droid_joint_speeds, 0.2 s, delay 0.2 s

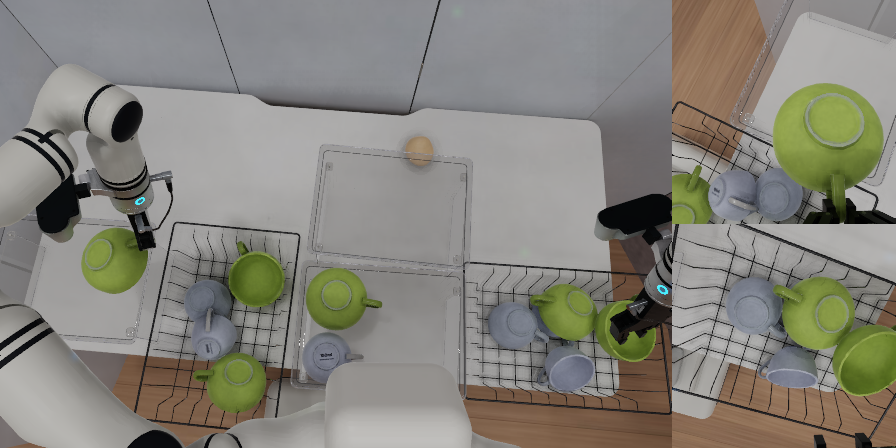R joints 97 37 -27 91 -44 69 -8, 209 -382 251, -33 -16 -93, 40 -92 2, 27. L joints -70 -43 -22 -76 68 -86 -138, 289 380 247, -20 14 -97, 89 43 -12, 11. Camera 104 59 1032, 29 3 -96, 9 -100 0

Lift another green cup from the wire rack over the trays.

[-0.05, 0.11, 0.02, -0.07, -0.03, 0.01, -0.11, 0.56, 0.06, 0.04, 0.11, 0.06, 0.14, 0.05, 0.27, 1.00]
